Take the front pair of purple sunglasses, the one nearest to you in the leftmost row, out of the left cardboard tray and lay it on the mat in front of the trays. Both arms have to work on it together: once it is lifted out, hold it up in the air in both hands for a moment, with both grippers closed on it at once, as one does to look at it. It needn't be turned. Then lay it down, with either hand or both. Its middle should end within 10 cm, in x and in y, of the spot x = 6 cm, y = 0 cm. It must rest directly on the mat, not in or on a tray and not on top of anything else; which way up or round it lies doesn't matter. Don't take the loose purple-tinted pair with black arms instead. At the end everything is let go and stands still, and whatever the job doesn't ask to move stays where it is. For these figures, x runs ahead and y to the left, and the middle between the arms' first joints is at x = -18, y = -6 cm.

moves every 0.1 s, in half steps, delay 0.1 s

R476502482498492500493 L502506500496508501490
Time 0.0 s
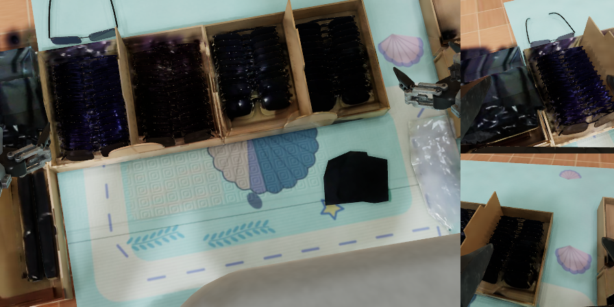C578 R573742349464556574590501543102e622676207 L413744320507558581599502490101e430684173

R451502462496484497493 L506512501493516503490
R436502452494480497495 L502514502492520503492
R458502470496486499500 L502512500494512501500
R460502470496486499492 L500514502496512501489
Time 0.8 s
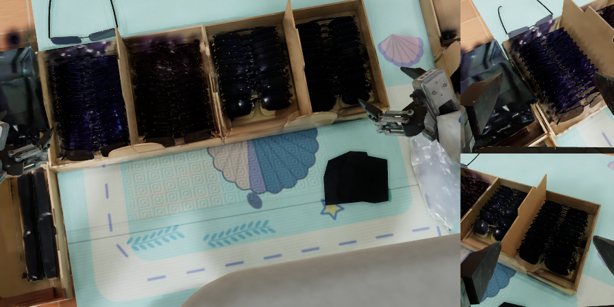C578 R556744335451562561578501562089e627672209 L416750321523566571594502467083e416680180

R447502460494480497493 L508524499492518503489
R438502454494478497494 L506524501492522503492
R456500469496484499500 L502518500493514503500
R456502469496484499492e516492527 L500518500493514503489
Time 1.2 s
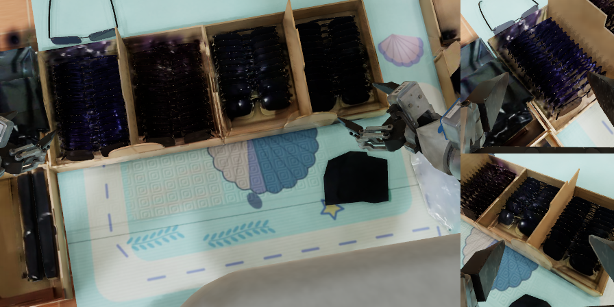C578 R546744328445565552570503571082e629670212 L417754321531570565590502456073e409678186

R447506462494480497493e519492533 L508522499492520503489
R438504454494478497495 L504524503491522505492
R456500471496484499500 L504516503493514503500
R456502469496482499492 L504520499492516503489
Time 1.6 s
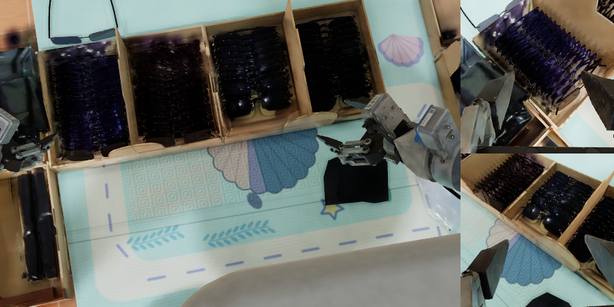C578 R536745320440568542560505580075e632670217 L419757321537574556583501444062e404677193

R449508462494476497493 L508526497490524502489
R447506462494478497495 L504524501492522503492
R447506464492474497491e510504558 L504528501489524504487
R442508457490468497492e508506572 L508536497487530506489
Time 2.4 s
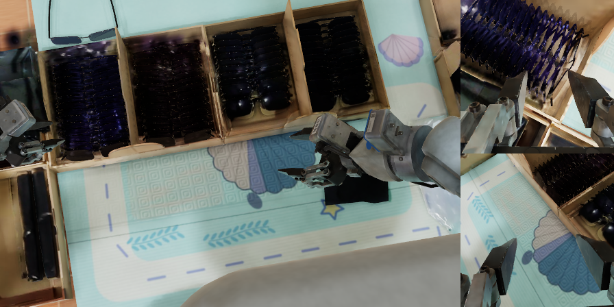C578 R518749306433573512530512595058e632673236 L422768319549582530559494420036e398676212

R457510473490466497491 L510528499485534504488
R463510478490466497488e479512586 L506526499485534504482
R468510483493466495491e475510585 L506524499485532504487
R483508491496478497495 L502514502492518503492
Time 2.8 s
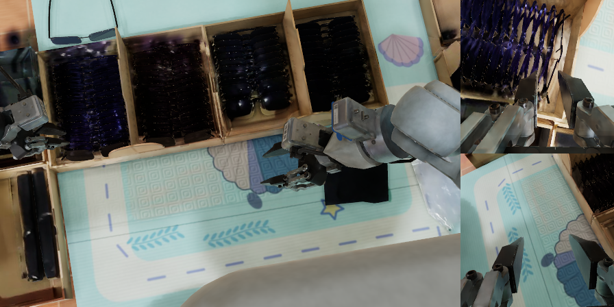C578 R510751299435575490506518598044e628676250 L425774317551586508537486408016e399677228

R483506493494480497500 L502512502492518503500e496484552
R484510485493474495500 L501516494487526504500e499480564
R482504495496480497500 L500510498491520505500
R488506496494482497500 L498510498492518503500
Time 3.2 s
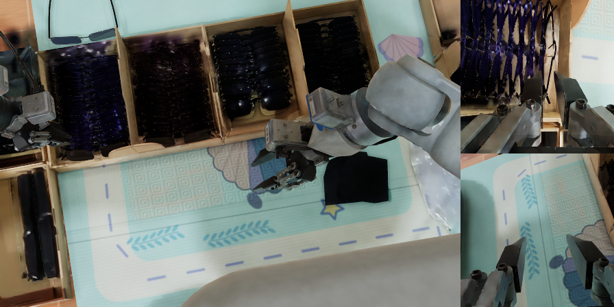C578 R506752297439576477490522597041e623678261 L426776317549587494523480405012e400675240

R489506490492480497500 L499510494490522502500
R487506494494478497500 L502508502492520503500e510484556
R494504497498486500500 L500504502495512503500e499480536
R492504499498488500500 L496506497493512503500
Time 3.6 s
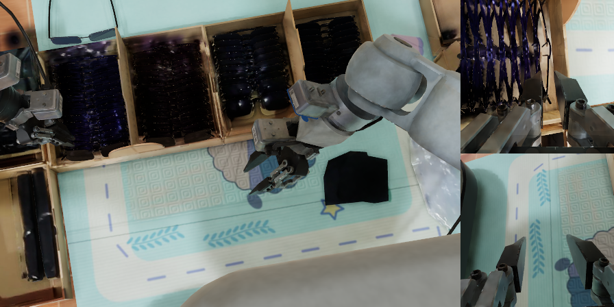C578 R504753295445576466477526594041e618679270 L427778317546587482510475404012e402674250

R493508491494482497500 L501508496492518503500
R489506494494484497500e475494547 L502508500493516503500
R496504501498492498500e489490531 L500504502498508502500e504488525
R501504504 L494502497e494488511
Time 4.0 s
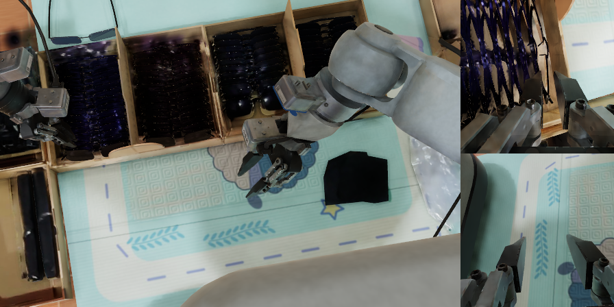C578 R503753294449575458469529590041e614679275 L428779316543587474500471404012e405673256

L492500497
hold
hold
hold
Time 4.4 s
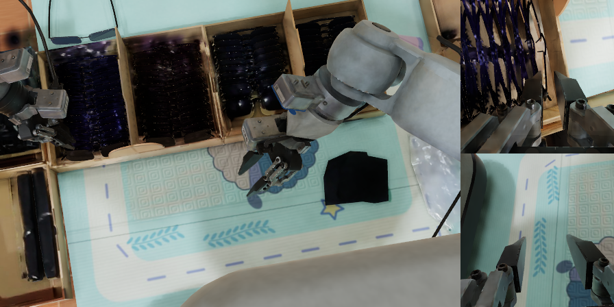C578 R503754294450576458468529590041e614679277 L427779316542587473500471404012e404672257

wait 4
L504508499500498500500
L507516495500496500500
L510522489
L512522488
L512520490e501494510
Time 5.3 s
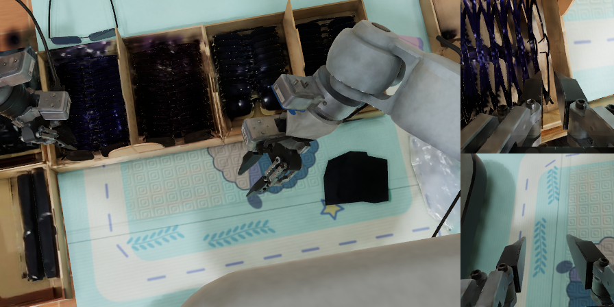C578 R503754294450576458468529590041e614679277 L428782316543587475502472404012e404672257

L509520491e498490512
L499514492
L501510494
L504506499498500500488
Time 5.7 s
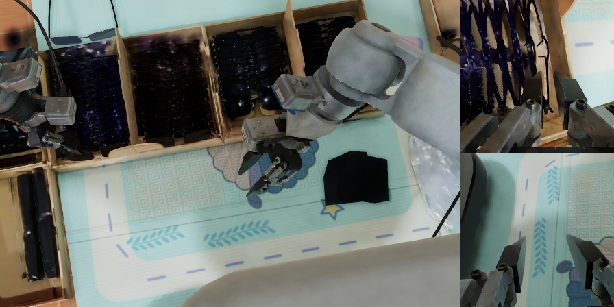C578 R503754294450576458468529590041e614679277 L429785314543587475501471404012e404671258

L503504496498500500488
L502500498500500500495
hold
hold
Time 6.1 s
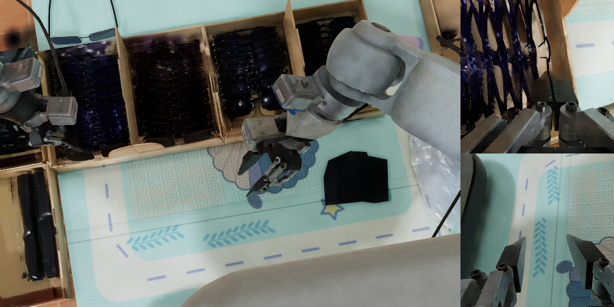C578 R503754294450576458468529590041e614679277 L429785315543587475501471404001e405671258

L501502496
L499490496
L498478498
L500452502
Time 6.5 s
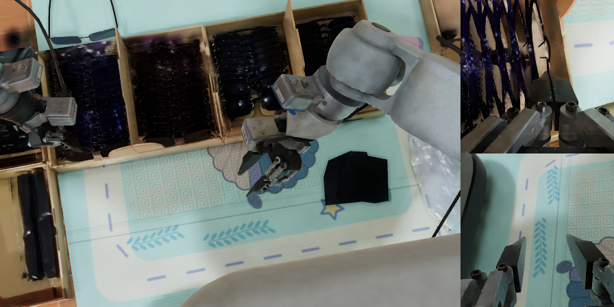C578 R503754294450576458468529590041e614679277 L429783314542587474502471404001e402669257

L502434502e457458488
L501414504e449444486
L496406501
L505414495
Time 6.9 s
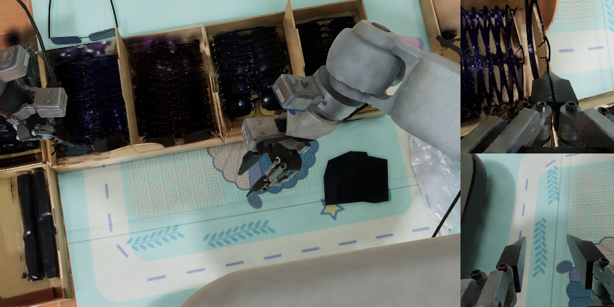C578 R503754294450576458468529590041e614679277 L428770314543587474503470405001e395663254

L513428492
L511460494
L506486501e492482503
Le497488508
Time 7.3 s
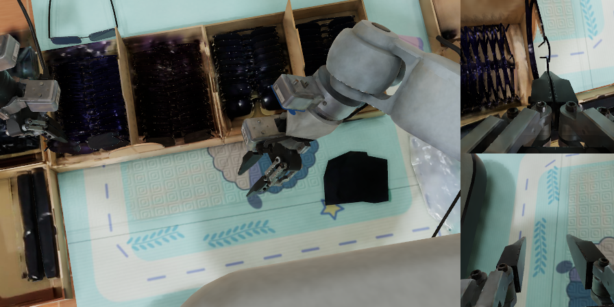C578 R503754294450576458468529590041e614679277 L430759313543587475502471404001e390657250

hold
hold
hold
L519494479
L541490457
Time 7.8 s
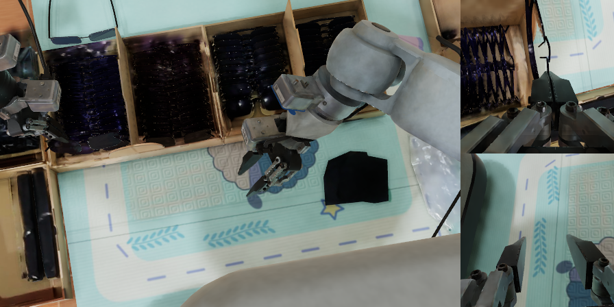C578 R503754294450576458468529590041e614679277 L430758312543587475502471404001e389656250

L555490443
L562494449
L566498453e488484486
L570498454e489484492
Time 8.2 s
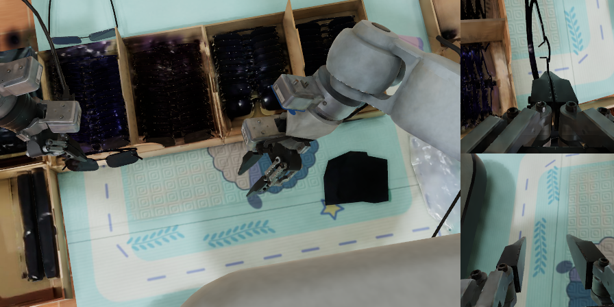C578 R503754294450576458468529590041e614679277 L442757302543587475503471404001e386654243

L543498468
L546498474
L557502470
L571502460
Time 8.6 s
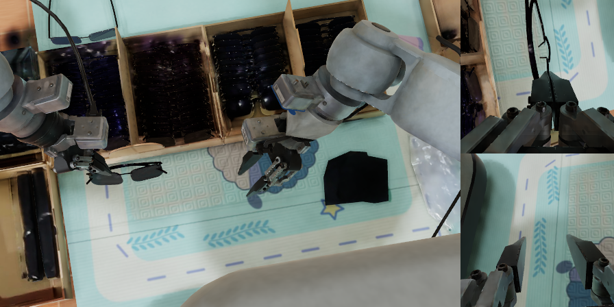C578 R503754294450576458468529590041e614679277 L450757297542587475503471404001e385653242

L548502473
L552502475
L562504477
L563504473
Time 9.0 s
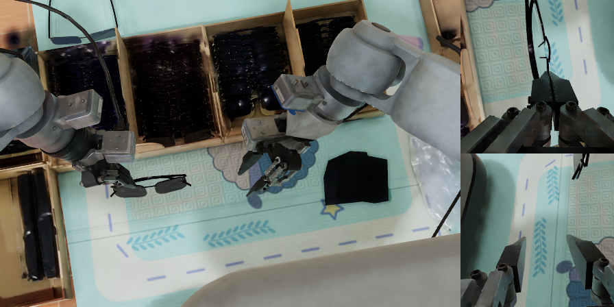C578 R503754294450576458468529590041e614679277 L461757292542587475503471404001e385654241

L558504476
L558506480
L547504483
L536504487
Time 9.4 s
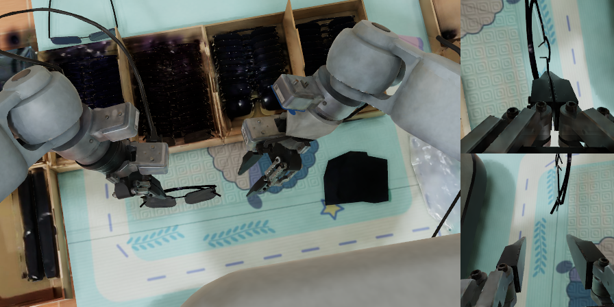C578 R503754294450576458468529590041e614679277 L472758288543587475502471404001e388658243

L534506491
L536504489
L524504491
L519504495
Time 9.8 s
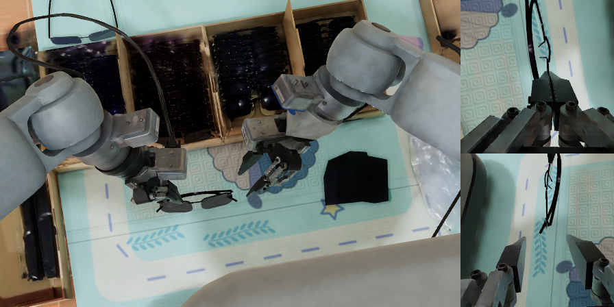C578 R503754294450576458468529590041e614679277 L479758287543587474502471404001e389660244

L517504496
L519502495e504500513
L517502496e504498513
L516500498
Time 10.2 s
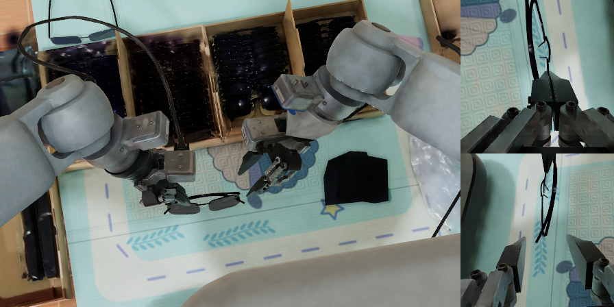C578 R503754294450576458468529590041e614679277 L482759286543587474502471404001e390661245

L518500499
L512500498
L507500497
hold
